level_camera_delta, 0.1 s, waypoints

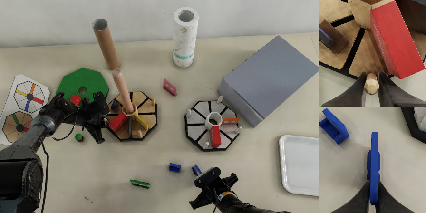R 132 840 88, -27 83 48, 86 -2 52, 6. L -204 811 282, 37 91 16, 42 -1 -91, 13. Camera 865, -1 92 39, 100 2 0

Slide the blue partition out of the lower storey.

R492504498498499500494 L501500499501500500487
